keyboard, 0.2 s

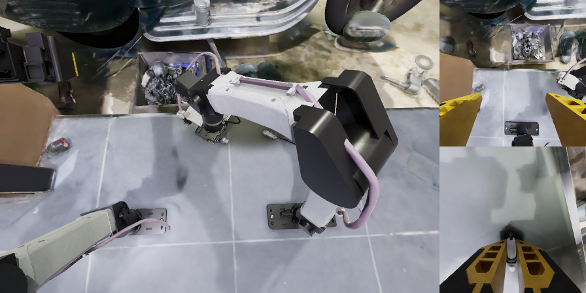R -10 540 202, 1 100 -1, 47 1 88, 11. L -304 250 210, -2 88 48, 100 -1 6, 94. Camera 734, 2 96 28, 100 -2 0

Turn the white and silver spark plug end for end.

R> w1 z39 L> d12 f8 k1 q2 x40
